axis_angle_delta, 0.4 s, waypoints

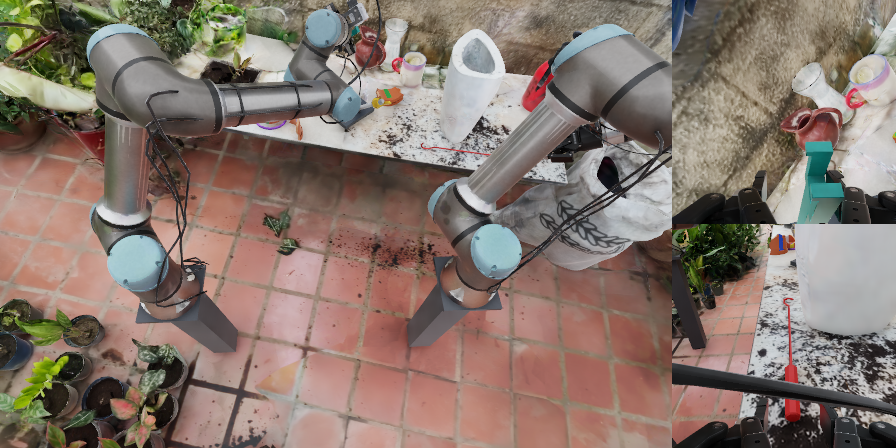R 389 -684 67, 19 79 -59, 97 -24 0, 46. L 681 -93 277, 80 -24 -55, -59 -45 -67, 52. Camera -355 -7 947, 49 -4 -87, -4 -100 2

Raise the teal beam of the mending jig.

right position: 0.0 0.0 0.0; rotation: -0.37 -0.86 -0.36 0.5; gripper: 4.6
left position: 8.7 7.2 4.0; rotation: -0.81 0.23 0.55 43.8
